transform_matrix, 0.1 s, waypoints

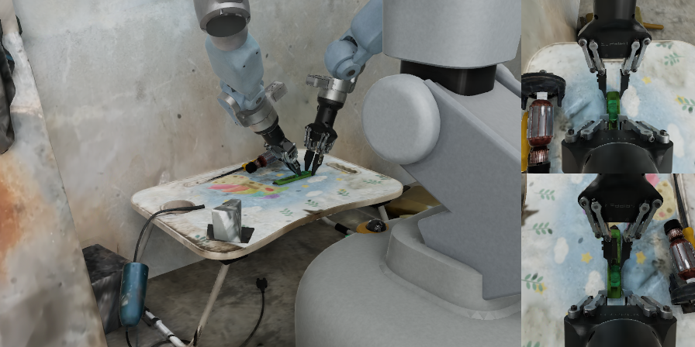R 479 -151 13, 0 35 -94, 100 0 0, 23. L 481 -109 18, -1 -57 -82, -100 3 0, 14. Camera -593 865 581, 73 -58 -37, -62 -78 0
right matrix: 0.000 1.000 -0.005 0.479 0.938 0.001 0.347 -0.151 0.347 -0.004 -0.938 0.013; gripper: 0.023
left matrix: -0.023 -1.000 -0.013 0.481 -0.819 0.027 -0.573 -0.109 0.573 -0.003 -0.819 0.018; gripper: 0.014

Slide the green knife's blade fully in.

right matrix: -0.001 1.000 0.003 0.479 0.939 0.000 0.343 -0.152 0.343 0.003 -0.939 0.012; gripper: 0.000
left matrix: -0.017 -1.000 -0.018 0.480 -0.817 0.024 -0.576 -0.122 0.576 0.005 -0.817 0.018; gripper: 0.000
